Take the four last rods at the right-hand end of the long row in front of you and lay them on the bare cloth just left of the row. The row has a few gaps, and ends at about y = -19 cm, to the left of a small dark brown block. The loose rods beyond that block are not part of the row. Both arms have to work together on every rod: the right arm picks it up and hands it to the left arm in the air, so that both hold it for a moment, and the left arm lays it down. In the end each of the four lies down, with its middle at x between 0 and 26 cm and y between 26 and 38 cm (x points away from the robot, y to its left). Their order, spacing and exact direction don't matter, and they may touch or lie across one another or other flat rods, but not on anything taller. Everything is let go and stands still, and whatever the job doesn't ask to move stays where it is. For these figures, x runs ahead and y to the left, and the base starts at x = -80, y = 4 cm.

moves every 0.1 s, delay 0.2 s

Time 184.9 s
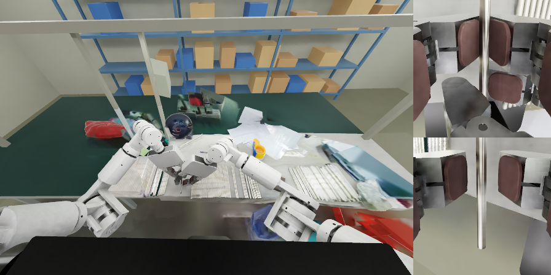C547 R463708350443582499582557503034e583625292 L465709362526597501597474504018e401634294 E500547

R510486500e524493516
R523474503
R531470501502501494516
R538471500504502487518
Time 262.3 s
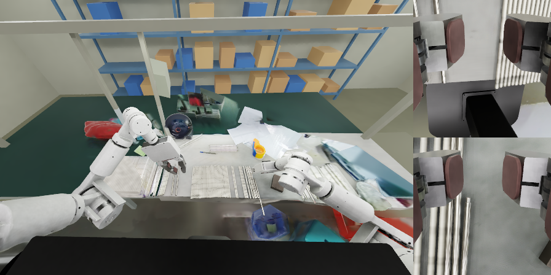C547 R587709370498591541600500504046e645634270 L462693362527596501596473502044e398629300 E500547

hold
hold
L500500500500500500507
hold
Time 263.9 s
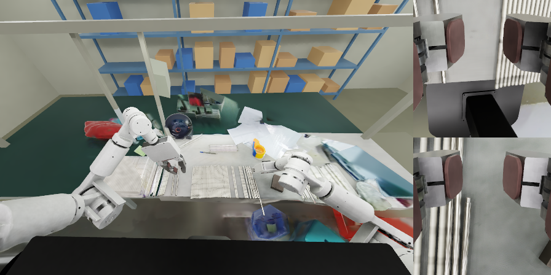C547 R587709370498591541600500504045e645634270 L462693362527596501596473502044e398629300 E500547

R493519419478502501500e492501505
R493514401474500499500e489502506
R495504408476499498500e489502506 L500500500500500500507
R497498440485498499500e492501505
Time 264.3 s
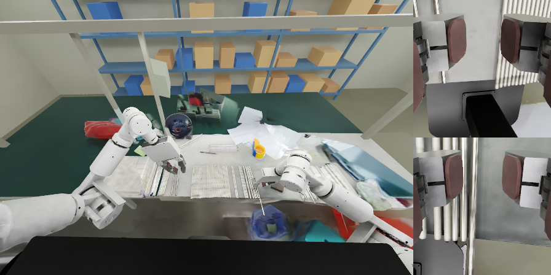C547 R586715345499598518600501502045e643635271 L462693362527596501596473502045e398629300 E500547

R499498478495499500500e497500501
R500499497 L500500500500500500506
hold
hold
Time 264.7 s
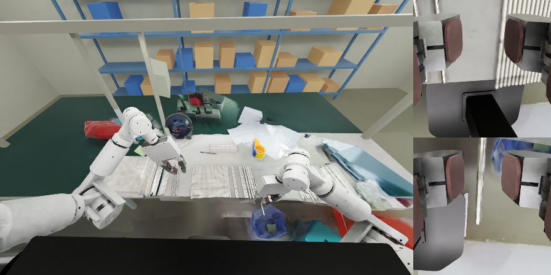C547 R584715324500600500600500503045e641635273 L462693362527596501596473502048e398629300 E500547

L500500500500500500506
hold
hold
L500500500500500500505
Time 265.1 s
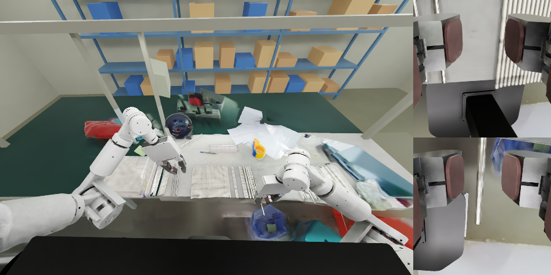C547 R584715324500600500600500503046e641635273 L462693362527596501596473502045e398629300 E500547

hold
hold
hold
L500500500500500500506
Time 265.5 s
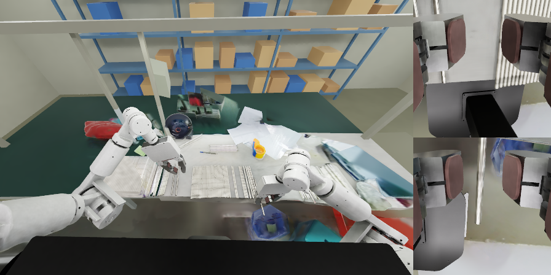C547 R584715324500600500600500503046e641635273 L462693362527596501596473502043e398629300 E500547

hold
hold
L500499500500500500506
hold
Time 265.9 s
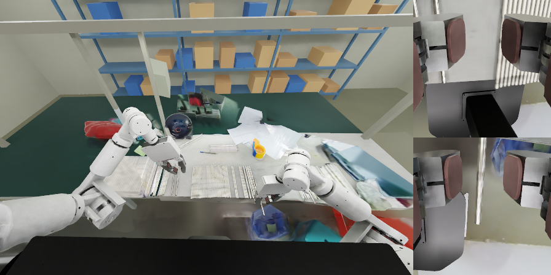C547 R584715324500600500600500503047e641635273 L462693362527596501596473502046e398629300 E500547

hold
L500500500500500500506
hold
hold
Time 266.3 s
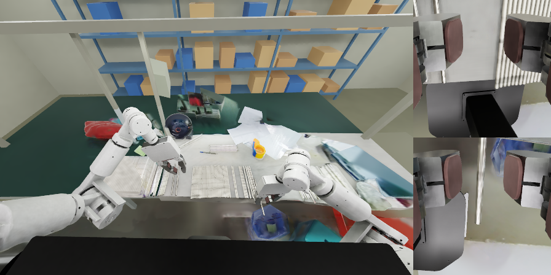C547 R584715324500600500600500503047e641635273 L462693362527596501596473502048e398629300 E500547

hold
L500500500500500500506
hold
hold
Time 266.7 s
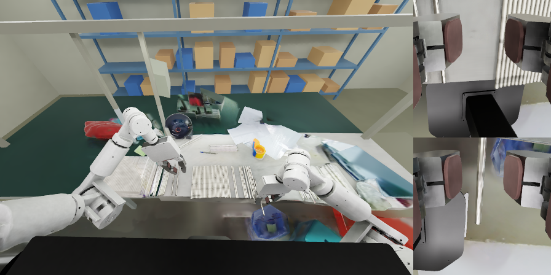C547 R584715324500600500600500503047e641635273 L462693362527596501596473502049e398629300 E500547

L500500500500500500507
hold
hold
R500504500 L499499500500500500506
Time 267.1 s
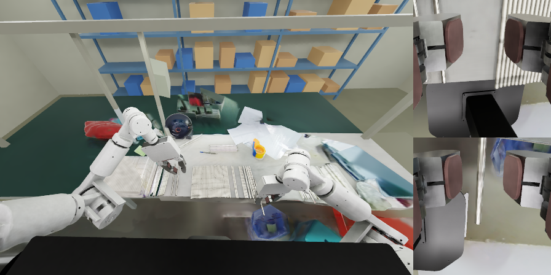C547 R584715324500600500600500503046e641635273 L462693362527596501596473502045e398629300 E500547

R499508500499501499500
R500510499499502499500
R499508500 L500500500500500500505
R500507500500502500500e494507492
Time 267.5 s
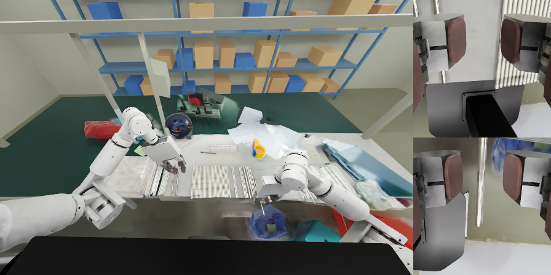C547 R584717324500600500600500502045e640636272 L462693362527596501596473502045e398629300 E500547

R500507500e492508491
R498508498
R499507499500501500500 L500500500500500500505
R500506499
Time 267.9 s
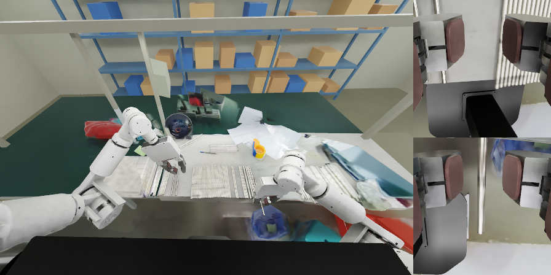C547 R584720325500600500600500500045e638638270 L462693362527596501596473502047e398629300 E500547

R500503499
R500503500 L500500500500500500507
R500504500e494505495
R500504500e492505494
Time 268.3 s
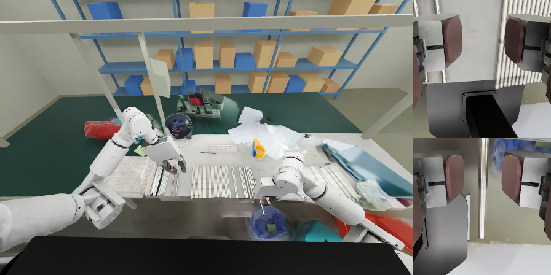C547 R584722324500600500600500499045e638638269 L462693362527596501596473502048e398629300 E500547

R499504499 L500500500500500500508
R500504500
R500503500
R500503499 L500500500500500500505
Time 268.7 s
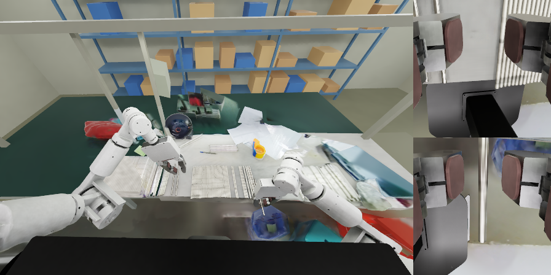C547 R584724324500600500600500499046e636640267 L462693362527596501596473502045e398629300 E500547

R500503499
R500502500e494504496
Re493504496
R498501500
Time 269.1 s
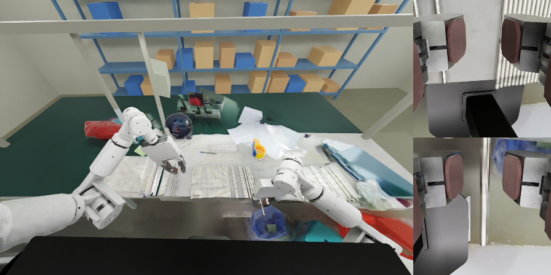C547 R584725325500600500600500499046e636640267 L462693362527596501596473502044e398629300 E500547

R499500502
R500500502
R500500502 L500499500500500500505
hold
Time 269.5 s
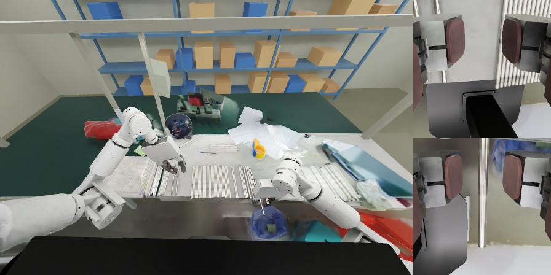C547 R584726325500600499600500499047e634641266 L462693362527596501596473502047e398629300 E500547

R500500502e494503498
R500500502e493503498 L500500500500500500508
R499500502
R500500502
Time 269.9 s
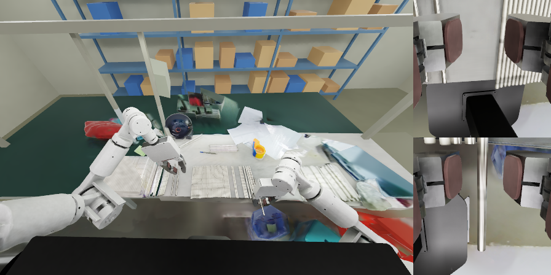C547 R584726326500600500600500498047e633641266 L462693362527596501596473502048e398629300 E500547

L500500500500500500506
hold
hold
hold
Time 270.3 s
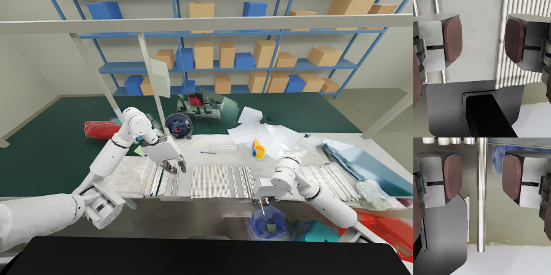C547 R584726326500600499600500499046e633641266 L462693362527596501596473502046e398629300 E500547

hold
hold
hold
L500499500500500500505
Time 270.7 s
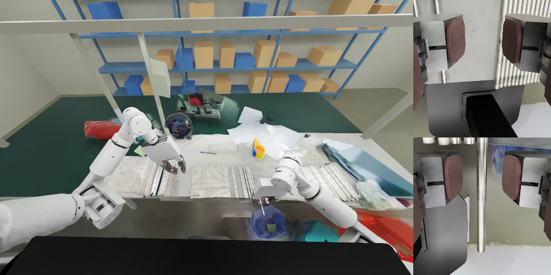C547 R584726326500600499600500499046e633641266 L462693362527596501596473502044e398629300 E500547

hold
hold
L500500500500500500506
hold
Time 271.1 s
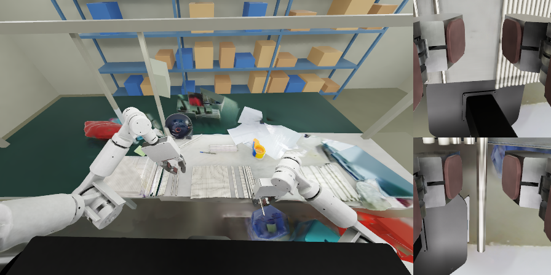C547 R584726326500600499600500499046e633641266 L462693362527596501596473502046e398629300 E500547

hold
L501500500500500500507
hold
hold
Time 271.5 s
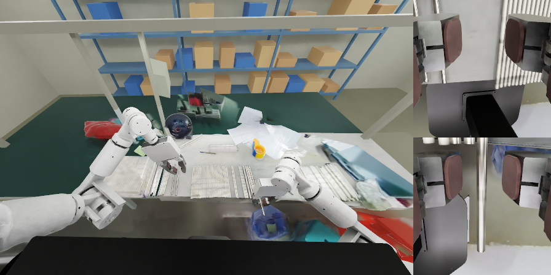C547 R584726326500600499600500499046e633641266 L462693362527596501596473502048e398629300 E500547

L500499500500500500507
hold
hold
L500500500500500500507
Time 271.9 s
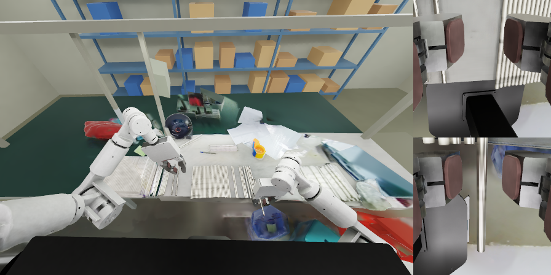C547 R584726326500600499600500499046e633641266 L462693362527596501596473502044e398629300 E500547

hold
hold
L500499500500500500506
hold
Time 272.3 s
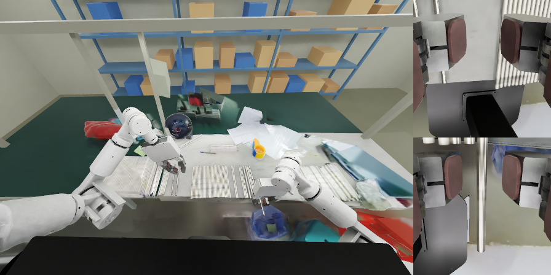C547 R584726326500600499600500499046e633641266 L462693362527596501596473502044e398629300 E500547

hold
L500500500500500500505
hold
R500500501500501500493
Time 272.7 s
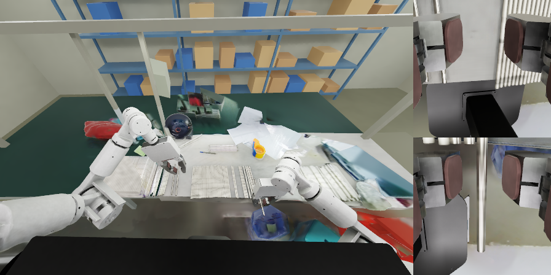C547 R584726326500600499600500499046e633641266 L462693362527596501596473502048e398629300 E500547

R499500501500502501493
R499499501500501501496 L500500500500500500506
R500499500500500500493
hold
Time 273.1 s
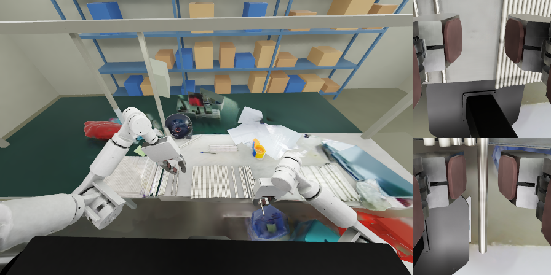C547 R584726326500600499600500497034e632642266 L462693362527596501596473502047e398629300 E500547

R500500500 L500500500500500500507
Re494503497
Re493503497
R499500500500500500492 L500500500500500500507
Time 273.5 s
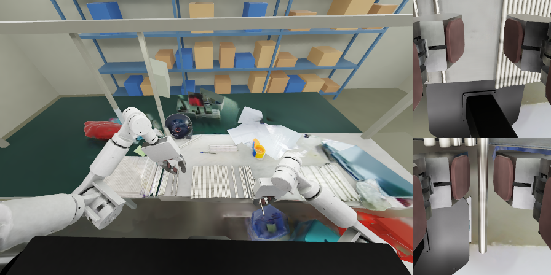C547 R584726326500600499600500497032e632642266 L462693362527596501596473502044e398629300 E500547

R500500500500500500491
hold
L500499500500500500507
R500500500500500500493
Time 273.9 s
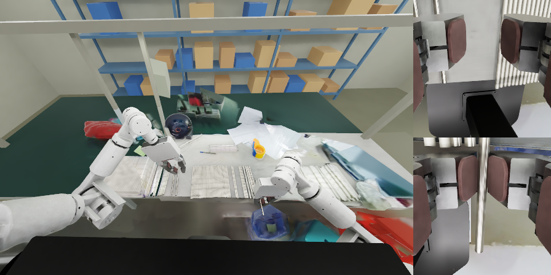C547 R584726326500600499600500497022e631642265 L462693362527596501596473502042e398629300 E500547

R500500500500500500495
R500500500500500500508 L500500500500500500507
R501500499e494503496
R500500498e493504495
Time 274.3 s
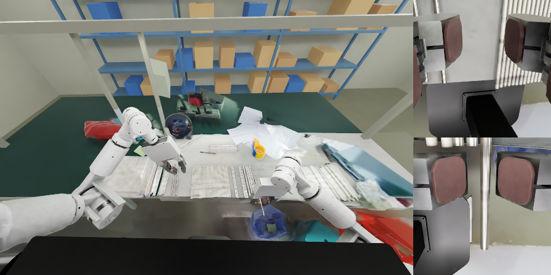C547 R583726326499600499600501497015e631642265 L462693362527596501596473502048e398629300 E500547

R499500497 L500500500500500500506
hold
hold
hold
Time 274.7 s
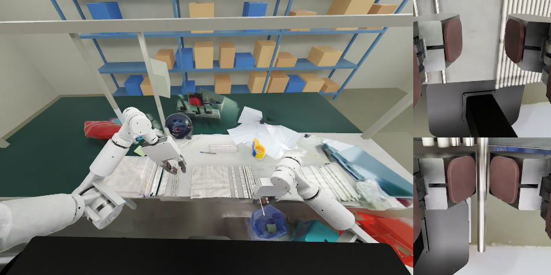C547 R584726326500600500600500497016e629643264 L462693362527596501596473502049e398629300 E500547

hold
hold
hold
L500499500500500500506
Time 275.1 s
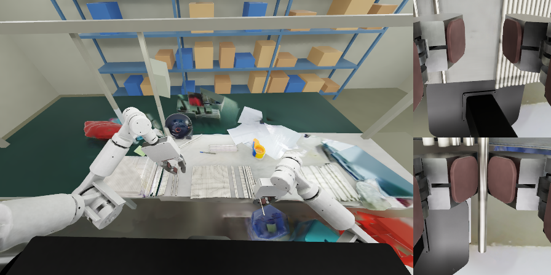C547 R584726326500600500600500497016e629643264 L462693362527596501596473502044e398629300 E500547

hold
hold
L500500500500500500507
hold
